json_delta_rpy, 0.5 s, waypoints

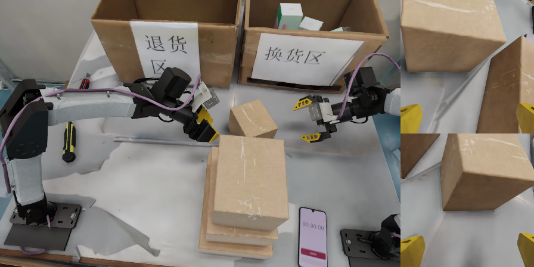R 315 -269 116, -1 84 -55, 88 27 40, 81. L 272 0 124, -4 -81 -58, -86 -27 43, 81. Camera -115 -19 739, 51 7 -86, 9 -100 -3

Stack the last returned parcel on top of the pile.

{"right": {"position": {"x": 33.7, "y": 16.4, "z": -37.9}, "rotation": {"roll": -1.1, "pitch": -3.1, "yaw": 6.0}}, "left": {"position": {"x": -6.5, "y": -9.8, "z": -54.0}, "rotation": {"roll": 8.6, "pitch": 7.7, "yaw": 7.8}, "grip": 0.87}}
